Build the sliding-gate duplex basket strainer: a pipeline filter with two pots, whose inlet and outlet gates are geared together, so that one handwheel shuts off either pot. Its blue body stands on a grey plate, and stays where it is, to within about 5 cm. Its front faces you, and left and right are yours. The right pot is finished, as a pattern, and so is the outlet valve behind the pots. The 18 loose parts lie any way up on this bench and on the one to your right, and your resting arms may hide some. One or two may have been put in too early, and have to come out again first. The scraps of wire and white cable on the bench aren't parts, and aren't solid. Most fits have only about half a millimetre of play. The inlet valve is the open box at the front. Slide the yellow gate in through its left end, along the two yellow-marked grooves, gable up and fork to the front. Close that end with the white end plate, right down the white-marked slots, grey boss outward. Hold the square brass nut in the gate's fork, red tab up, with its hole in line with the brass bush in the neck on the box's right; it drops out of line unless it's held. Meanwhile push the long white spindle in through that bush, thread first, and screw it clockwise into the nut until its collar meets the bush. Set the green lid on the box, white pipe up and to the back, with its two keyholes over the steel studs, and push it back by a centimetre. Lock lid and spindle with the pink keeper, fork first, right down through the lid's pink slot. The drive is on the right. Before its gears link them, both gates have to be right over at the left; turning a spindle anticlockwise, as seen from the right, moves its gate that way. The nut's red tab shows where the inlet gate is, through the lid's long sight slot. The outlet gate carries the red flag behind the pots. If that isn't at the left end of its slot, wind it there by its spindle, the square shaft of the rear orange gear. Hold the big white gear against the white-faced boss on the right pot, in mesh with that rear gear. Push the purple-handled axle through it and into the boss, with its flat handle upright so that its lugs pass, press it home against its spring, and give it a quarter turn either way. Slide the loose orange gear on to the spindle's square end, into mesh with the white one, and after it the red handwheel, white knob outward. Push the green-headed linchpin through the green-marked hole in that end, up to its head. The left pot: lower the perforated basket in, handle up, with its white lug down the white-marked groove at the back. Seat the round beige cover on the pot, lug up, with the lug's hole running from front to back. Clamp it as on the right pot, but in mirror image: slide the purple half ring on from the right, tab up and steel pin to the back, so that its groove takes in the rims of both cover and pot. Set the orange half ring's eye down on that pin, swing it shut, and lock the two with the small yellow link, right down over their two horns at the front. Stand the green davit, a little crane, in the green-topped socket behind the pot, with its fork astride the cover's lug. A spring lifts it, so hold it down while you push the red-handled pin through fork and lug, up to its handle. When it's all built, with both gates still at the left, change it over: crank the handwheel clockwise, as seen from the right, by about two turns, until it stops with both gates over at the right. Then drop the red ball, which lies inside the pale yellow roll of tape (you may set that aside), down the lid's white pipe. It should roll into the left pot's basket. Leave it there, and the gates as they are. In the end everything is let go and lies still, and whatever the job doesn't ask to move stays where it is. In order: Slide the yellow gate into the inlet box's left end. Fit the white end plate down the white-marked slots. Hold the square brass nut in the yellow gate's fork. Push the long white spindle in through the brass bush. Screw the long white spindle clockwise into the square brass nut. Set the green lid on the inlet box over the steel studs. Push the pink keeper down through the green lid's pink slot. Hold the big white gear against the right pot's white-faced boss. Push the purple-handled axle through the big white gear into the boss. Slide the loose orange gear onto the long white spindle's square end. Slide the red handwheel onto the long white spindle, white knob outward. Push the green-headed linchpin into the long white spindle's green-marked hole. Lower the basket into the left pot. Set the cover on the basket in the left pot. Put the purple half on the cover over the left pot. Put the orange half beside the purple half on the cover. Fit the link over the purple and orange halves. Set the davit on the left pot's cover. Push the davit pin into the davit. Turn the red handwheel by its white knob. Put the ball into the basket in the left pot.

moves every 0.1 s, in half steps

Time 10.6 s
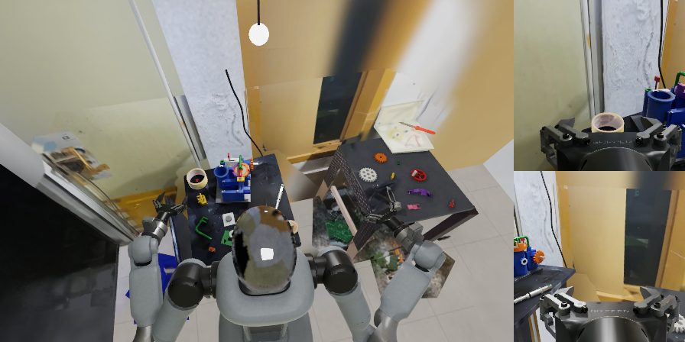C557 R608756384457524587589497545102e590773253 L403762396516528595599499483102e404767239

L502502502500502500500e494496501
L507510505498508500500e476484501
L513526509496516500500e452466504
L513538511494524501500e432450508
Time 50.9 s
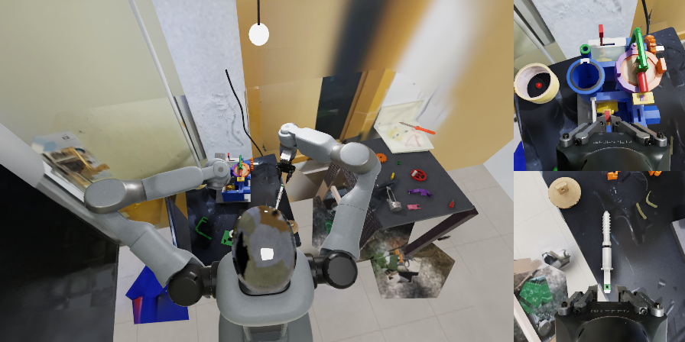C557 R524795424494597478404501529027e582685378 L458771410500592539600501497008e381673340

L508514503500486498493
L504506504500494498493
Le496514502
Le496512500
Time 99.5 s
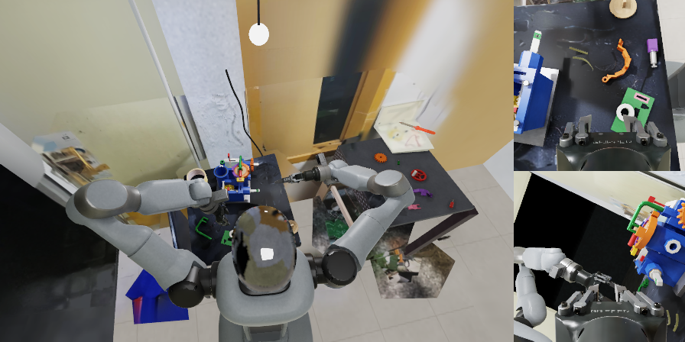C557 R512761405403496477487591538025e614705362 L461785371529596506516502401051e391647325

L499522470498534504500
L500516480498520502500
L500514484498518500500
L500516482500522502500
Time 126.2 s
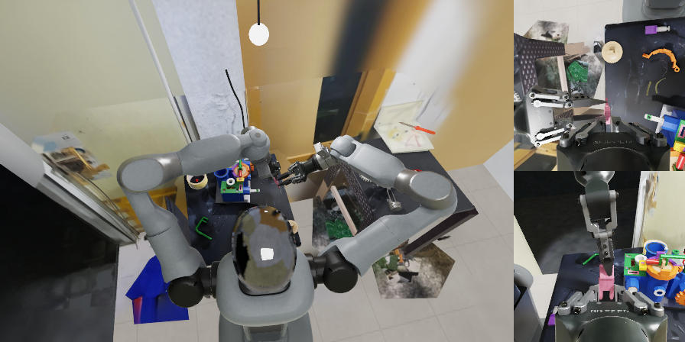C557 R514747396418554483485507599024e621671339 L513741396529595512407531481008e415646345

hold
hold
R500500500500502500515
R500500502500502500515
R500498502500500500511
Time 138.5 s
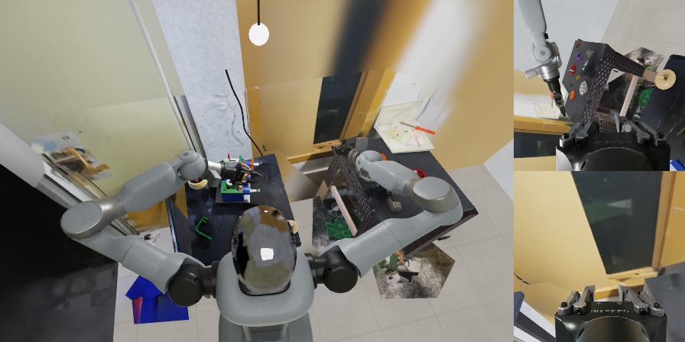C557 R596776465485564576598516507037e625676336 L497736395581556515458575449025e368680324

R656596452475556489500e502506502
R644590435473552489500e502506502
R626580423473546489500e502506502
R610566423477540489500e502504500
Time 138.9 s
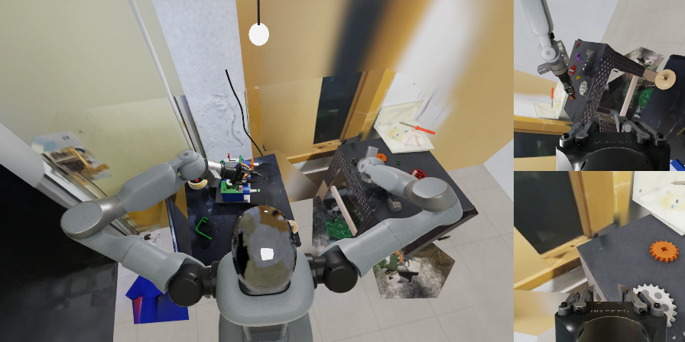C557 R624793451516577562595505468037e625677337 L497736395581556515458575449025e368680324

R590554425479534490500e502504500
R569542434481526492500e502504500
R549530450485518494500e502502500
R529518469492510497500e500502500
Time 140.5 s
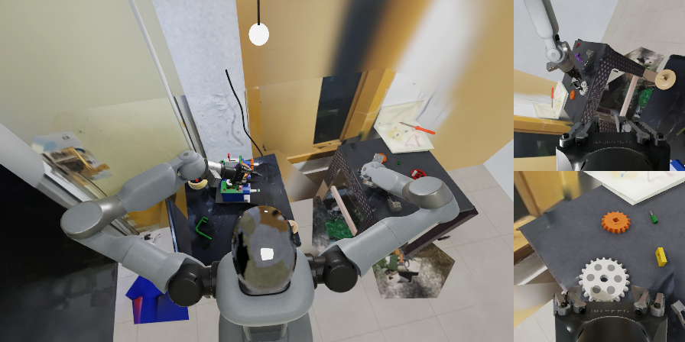C557 R639804440531582547587495451078e625679339 L497736395581556515458575449025e368680324

R502520514500498500524
R504522514498498500512
R506526517e500526518
R510530521e500532520
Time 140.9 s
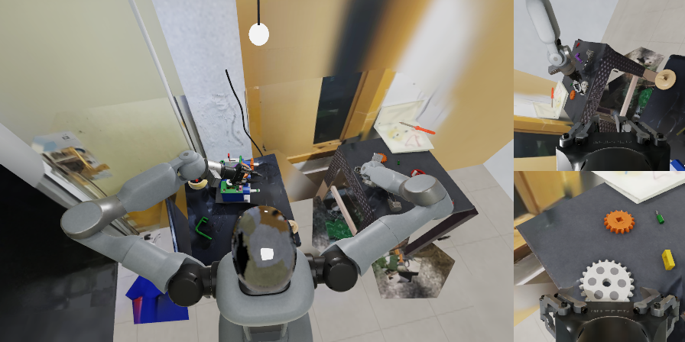C557 R640808443530583547588495453102e624682343 L497736395581556515458575449025e368680324

R510528513
R505520507
R499510508
R499506506
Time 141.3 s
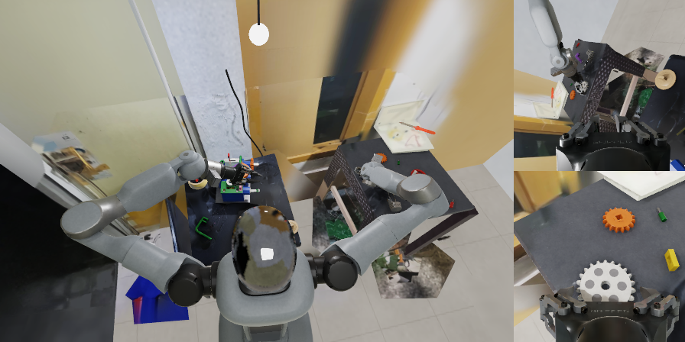C557 R642812445531583547588495452102e623685345 L497736395581556515458575449025e368680324

R498504504
R496504504
R496502502502500500474e506510495
R496502502502500500474e506508495
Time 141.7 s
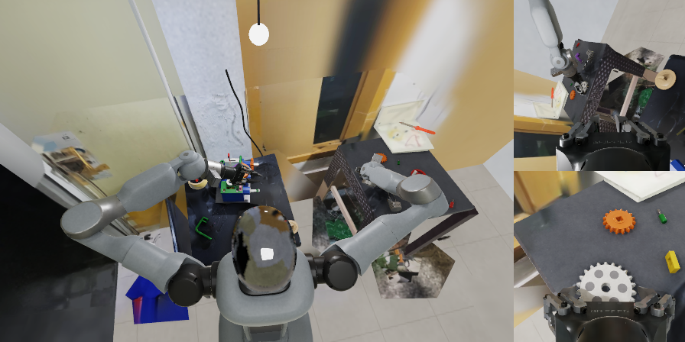C557 R642812445531582547588494452096e624686345 L497736395581556515458575449025e368680324

R496504498500500502481
R496506496498500500484
R496506496498500500484
R496506496498500500484
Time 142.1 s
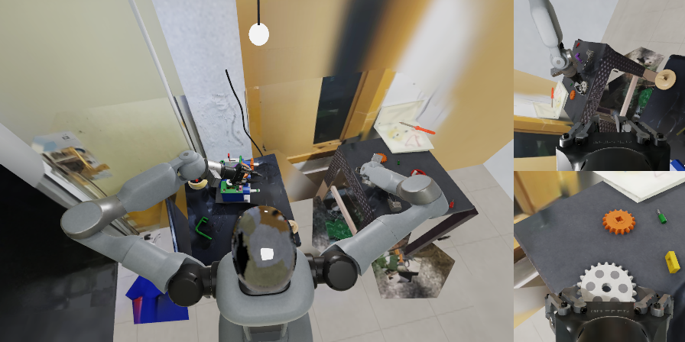C557 R642812445531582547587494452093e624686345 L497736395581556515458575449025e368680324

R496496498
R496486498
R496448498
R498414500
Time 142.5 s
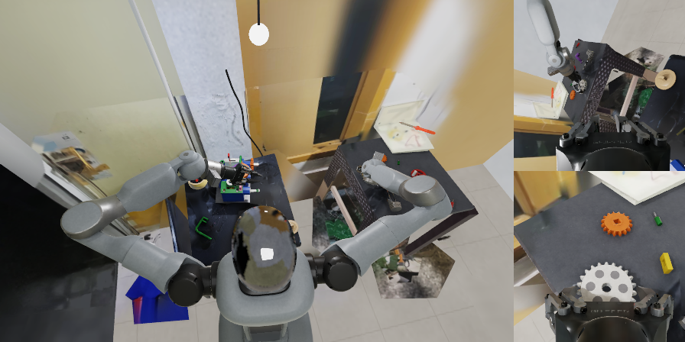C557 R642806444532583546587494452093e625684343 L497736395581556515458575449025e368680324

R497436506
R495478507
R498504496
R498502498e505506493
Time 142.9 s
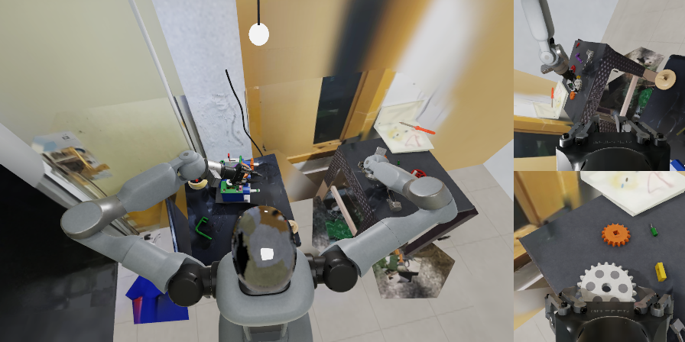C557 R642800445531583547587494452093e625681339 L497736395581556515458575449025e368680324

hold
R496502500
R496502500
R496502500
hold
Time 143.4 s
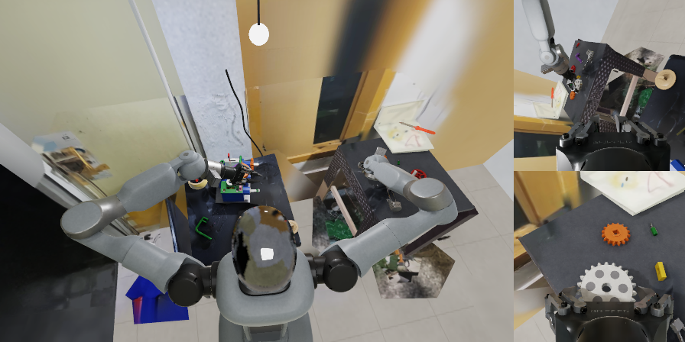C557 R642800445531583547587494452093e626682339 L497736395581556515458575449025e368680324

hold
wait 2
R490498503502496502490e502500498
R467492514505490506490e498494498
R433484528505482511490e494486503
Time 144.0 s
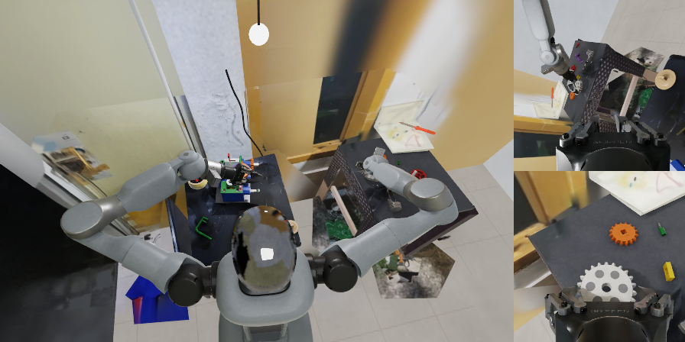C557 R636800447526583550590498456093e626681339 L497736395581556515458575449025e368680324

R398472540508474513490e487478508
R366460542510466517490e483470508
R339452535508458521490e481464506
R319444521507454523490e479460506
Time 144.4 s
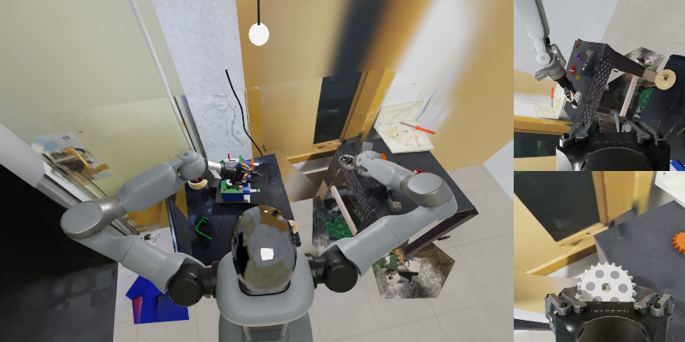C557 R607792455500581558597513482093e622675340 L497736395581556515458575449025e368680324

R305436504507450525490e474456505
R296430479505446528490e472452503
R297428453503446528490e470450499
R305426430501446528490e468450498
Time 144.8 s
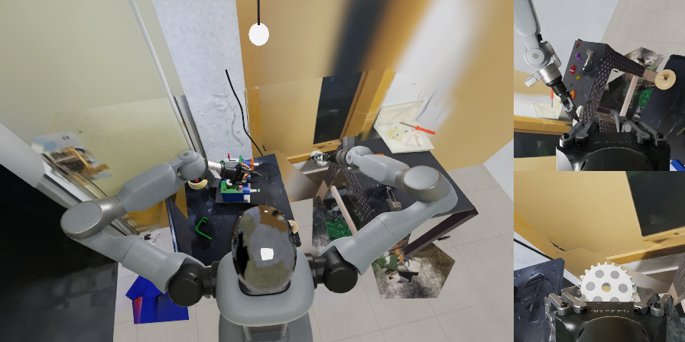C557 R564777449461575553592534520093e617666341 L497736395581556515458575449025e368680324

R316426408497444527490e465450496
R334428390493446525490e465450494
R355430380491452523490e467452490
R377434373488454521490e468454488
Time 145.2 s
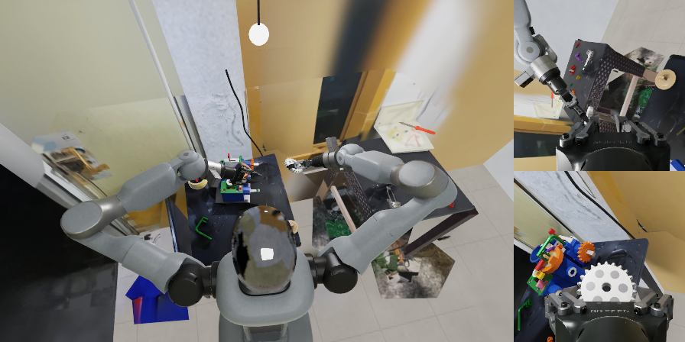C557 R530762426431567528570552550093e610656340 L497736395581556515458575449025e368680324

R401438374488458519490e470458485
R422444384488464516490e472462485
R441452394489470513490e476468485
R458460414491478511490e480474486
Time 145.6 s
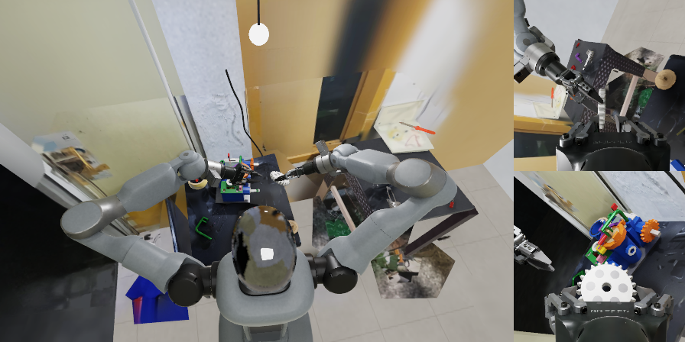C557 R514751403419559504549563560093e605649338 L497736395581556515458575449025e368680324

R473472437493484507490e487482489
R485482461494490503490e491490493
R494492485e496496496
R498496498
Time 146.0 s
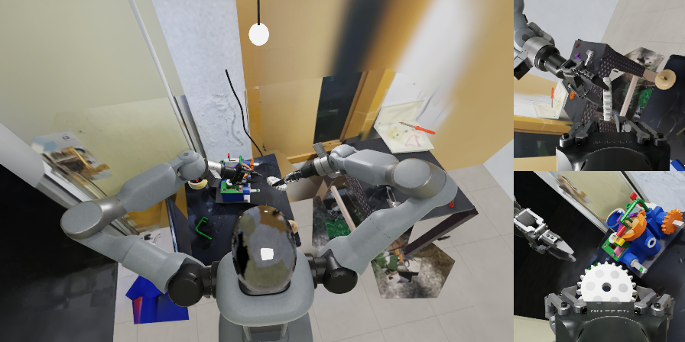C557 R512749396418557497544566561093e603647336 L497736395581556515458575449025e368680324

hold
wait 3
L516514502
L531526505500502498500
L532532500
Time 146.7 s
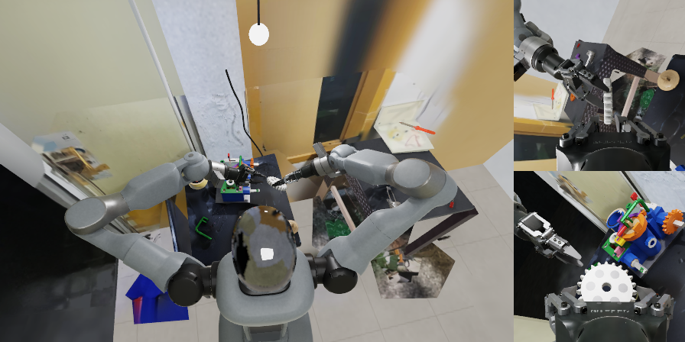C557 R511748396418557497544566561093e603647336 L501738396582555515458576449025e369680327

L520522502
L517516504
L517514504
L515514504
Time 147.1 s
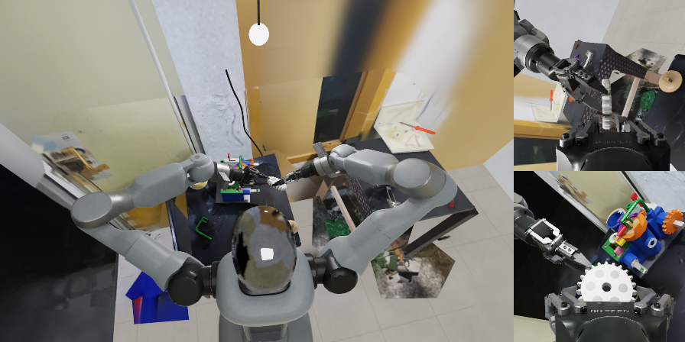C557 R511748396418557497544566561093e603647336 L505742396582555515458575449025e372679332

L511510505
L511508505
L511508505
L510508503
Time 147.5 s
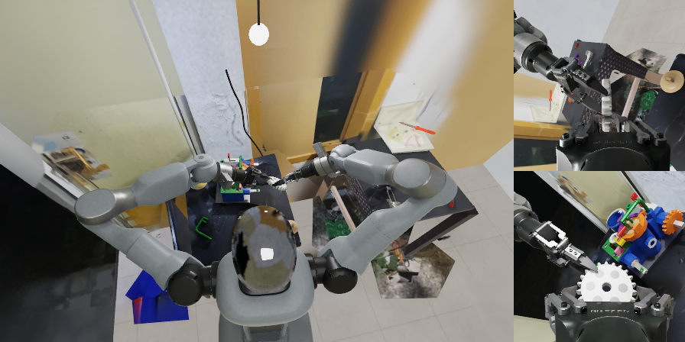C557 R511748396418557497544566561093e603647336 L507744397582555515458575449025e373679334

L508506503
L506504501
L502502502502500498474
L500502502500500498474
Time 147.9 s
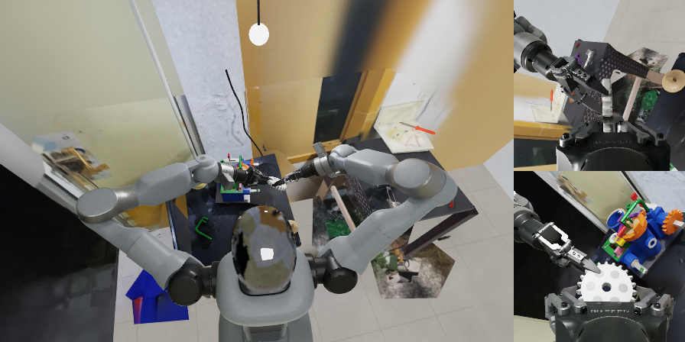C557 R511748396418557497544566561093e603647336 L508744397582555515459576449015e374679335

L500502500500500500485
L500500500500500500486
L500500500500500500486
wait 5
R500500500500500500514
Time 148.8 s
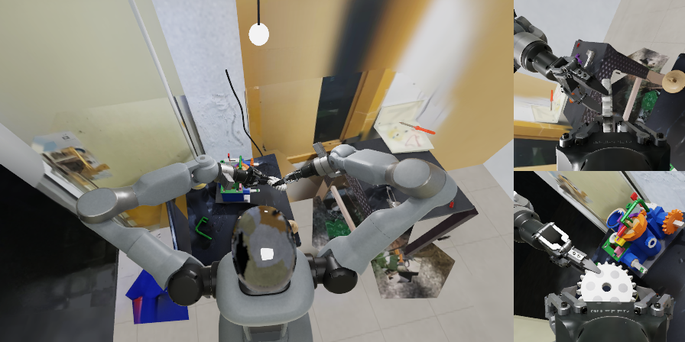C557 R511748396418557497544566561093e603647336 L508744397583554515459576449015e374679335

R500500500500500500510
R502500500500500500508
hold
hold
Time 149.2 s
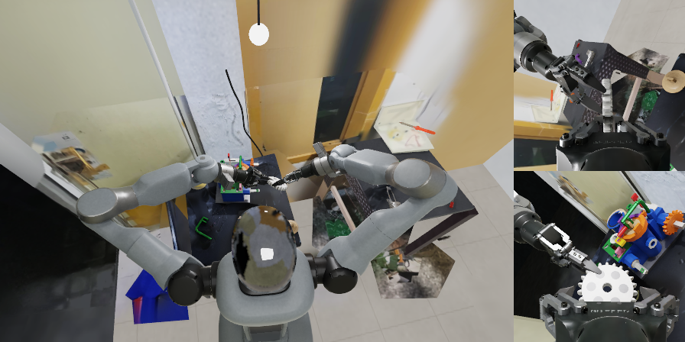C557 R511748396418557497544566561102e603647336 L508744397583554515459576449015e374679335

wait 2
R512494501
R524484501
R541472503
R551466504
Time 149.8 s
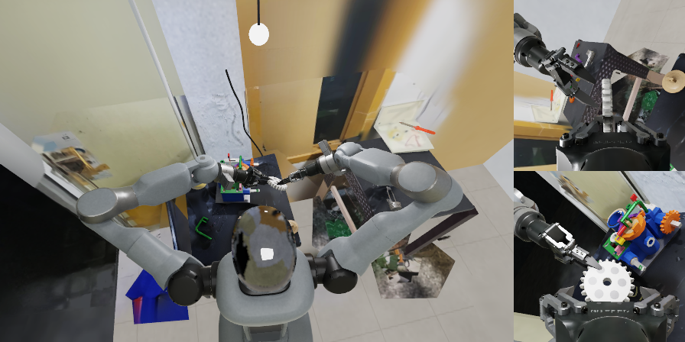C557 R517744395418557496544566561102e605646333 L508744397583554515459576449015e374679335

R532484498508496503460e503492477 L498502502496492498490
R509504489517492504460e503498492 L496502504493484495490
R499518476516488502460 L495504507491476489490
R497516474517488504462 L493506509486470487490
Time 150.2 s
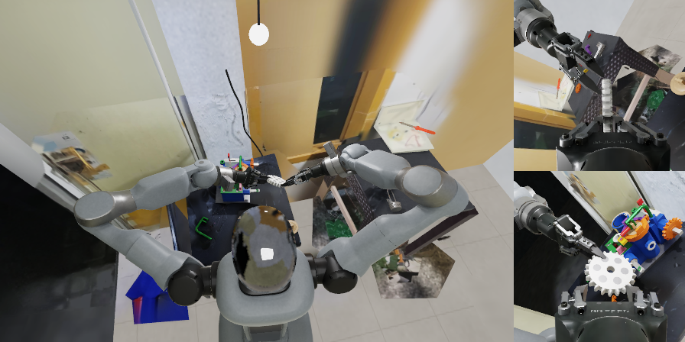C557 R520744394417556498538559571055e607647329 L507745399582551524471574440015e372681333

R497520474515488506474 L493512507484468488490
R494524468515488506486 L493510513488466485490
R489528457513486507495 L490510521488464485490
R486532447511484505500 L487506530490464485490
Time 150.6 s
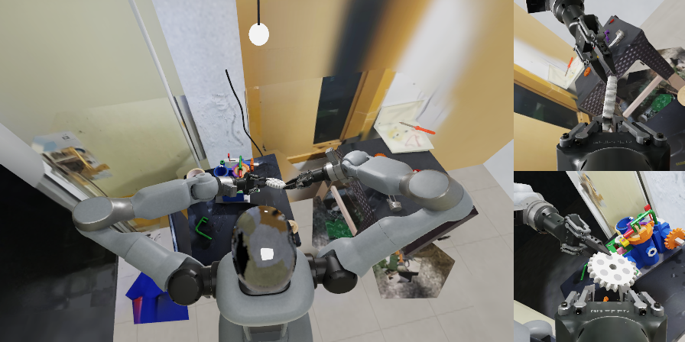C557 R521748392415553500531549582038e612651328 L506749400579548537493568427018e369685331

R487536443511484505500 L486504534492464485484
R489540443511484505500 L484504534490464485482
R491544443509484505500 L484506536490464485481
R491540457513486507500 L489516523488468487480
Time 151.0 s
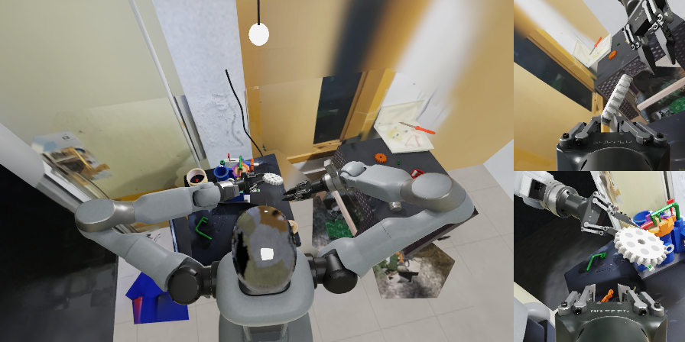C557 R519756383414550496519541589036e615655329 L502751407572544554520561424021e369689332

R496540466515488504500 L491526513486470487480
R496540464515490504500 L490522515488468487490
R496542464515490506500 L490526515486468487490
R496544462515488506500 L492528515486468485490
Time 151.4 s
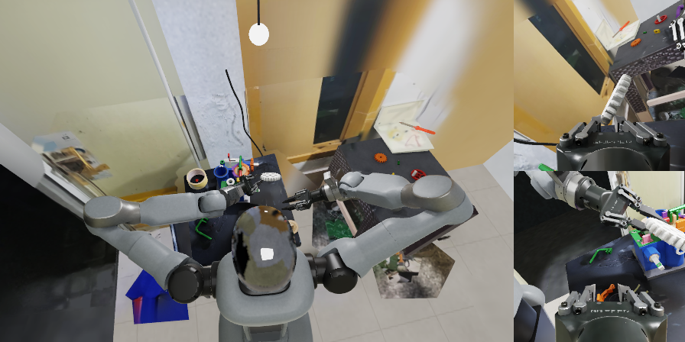C557 R519764376412548495510529595036e619660331 L499757411561543567545551426021e371694337

R496546464515488504500 L490528517488468485490
R494544464515490504500 L492530515488470487490
R494544464515490504500 L492530515486468487490
R496546462513488505500 L492530517486468487490
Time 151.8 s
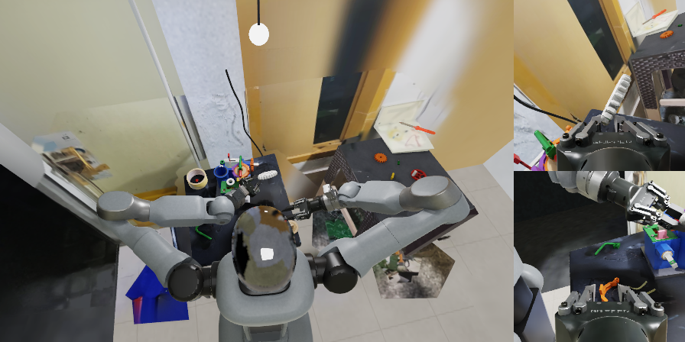C557 R518773370412546493501517599036e622667333 L497764415547545576566539436021e375699345

R496546464515488506500 L492530517488468487490
R494546468515490506500e530558501 L490530519488468485490
R495544470515490504500e535566492 L492532517488468485490e541510544
R495542472515490506500 L490532519488466487490e545502545
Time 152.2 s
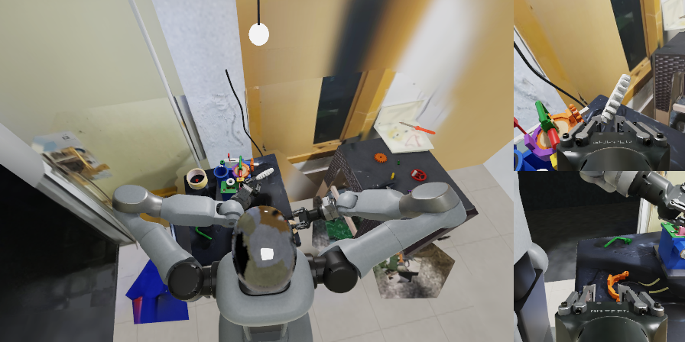C557 R518783363411544490491504600036e627678334 L494770418533548581584525451020e383704354

R495542474515490506500 L490534517487468489490
R497544474515490504500e525564491 L490534517486468487490
R497542474517490506500e528568483 L492532517488466485490e551498538
R495538478517492506500 L493530513488468487490e555484540
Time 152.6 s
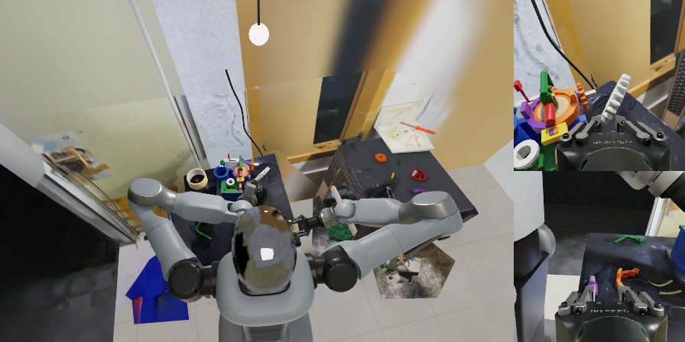C557 R517791357410543488483491598036e631689333 L492778420518554582595512471020e392706361

R496524486508494503500 L495514511495482494490
R497520490506494503500e511536493 L495514511495482494490
R499526490510492503500e513542488 L495522507491478493490e539480524
R499524488508496503500 L499520506493480491490e543466523
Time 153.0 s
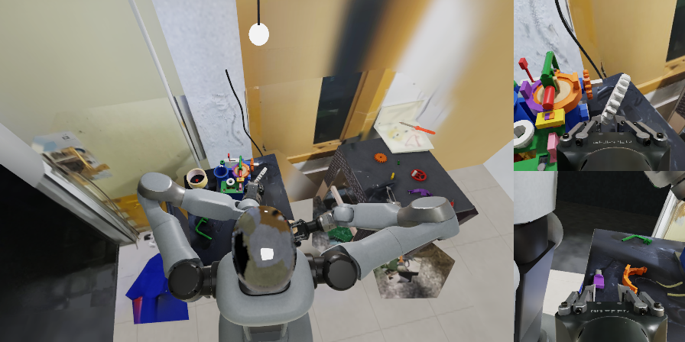C557 R517796355410542486478484596036e633695332 L492782421510558581598507483020e399705366

R497512494 L497504510500490496490
R497510494504498502500 L495508507498490498490
R497512494506496503500e505524493 L496508504496488496490e527474511
R499514494504496502500e507526491 L500508504495490494490e532464512
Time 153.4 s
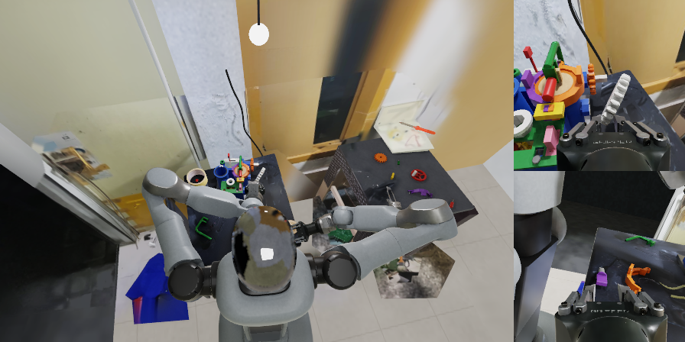C557 R516799353410541486475479595036e633698332 L491785422504561579600502493020e405700369

R500512496504498502500 L499502508500492498490
R500510496504498502500 L497506506498490498490
R499510494504498502500 L498508502498490496490
R499510494504496502500 L500506504498492496490e525472507
